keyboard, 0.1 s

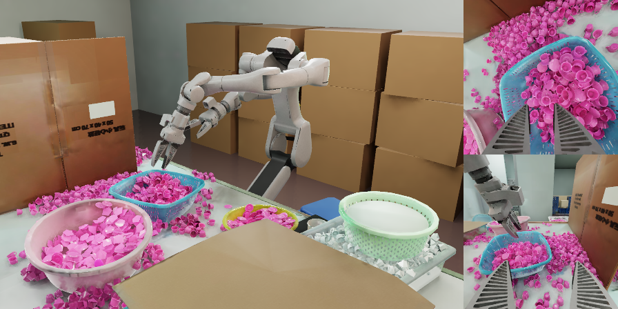R -206 607 1963, -64 32 -69, -73 1 68, 119. L -307 655 1674, -43 89 -16, 67 43 60, 45. Camera 867, 0 34 94, 100 0 0

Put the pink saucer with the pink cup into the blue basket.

esc
